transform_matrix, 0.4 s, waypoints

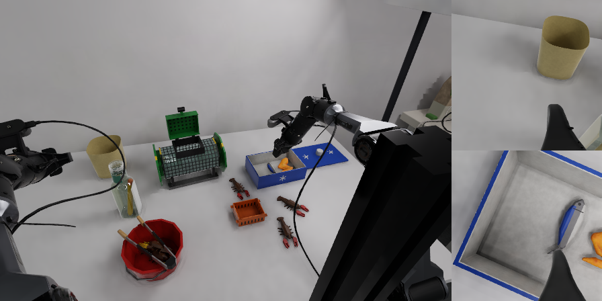R 505 -229 116, 35 20 -92, 49 -87 0, 49. L 353 409 298, 84 13 -52, 19 -98 6, 38. Camera -143 116 650, 78 -18 -60, -22 -98 0
right matrix: 0.799 0.491 0.346 0.505 0.450 -0.871 0.196 -0.229 0.398 -0.001 -0.918 0.116; gripper: 0.049
left matrix: 0.506 0.185 0.842 0.353 0.151 -0.981 0.125 0.409 0.849 0.064 -0.524 0.298; gripper: 0.038

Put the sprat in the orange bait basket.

right matrix: 0.780 0.559 0.282 0.520 0.525 -0.829 0.193 -0.216 0.342 -0.002 -0.940 0.080; gripper: 0.051
left matrix: 0.528 0.510 0.679 0.204 0.314 -0.860 0.402 0.417 0.789 0.001 -0.614 0.244
